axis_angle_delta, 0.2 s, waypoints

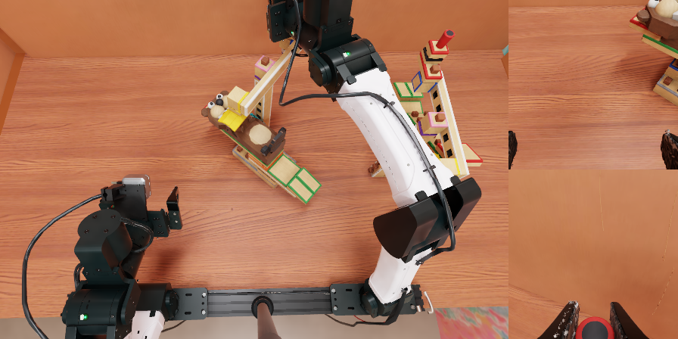R 566 -23 376, 89 35 -27, 37 -93 1, 17. L 225 239 215, 85 -5 -52, -5 -100 1, 96. Camera 60 34 796, 34 -1 -94, -3 -100 0

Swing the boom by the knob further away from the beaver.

right position: -0.6 -2.1 0.0; rotation: -0.06 0.38 -0.92 1.5; gripper: 1.4
left position: 0.0 0.0 0.0; gripper: 9.6
